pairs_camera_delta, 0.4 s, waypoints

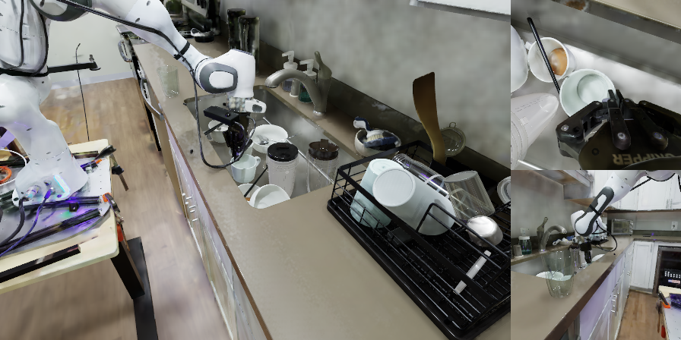R -69 -45 973, -9 90 42, -71 -35 61, 7. Camera 499, 0 -78 -62

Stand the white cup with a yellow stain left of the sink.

position x=-12 y=-10 z=-5 rotation rx=+0.1 ry=-0.5 rz=+0.6 grip=-7
